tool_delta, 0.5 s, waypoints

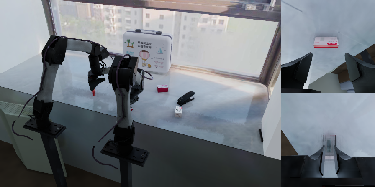R -77 765 1058, -43 72 54, 79 1 61, 22. L -293 727 1207, 7 100 0, 14 -1 -99, 86. Camera 794, 0 55 84, 100 0 0

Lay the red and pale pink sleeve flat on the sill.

R518498471501508500495 L505493508500500502501
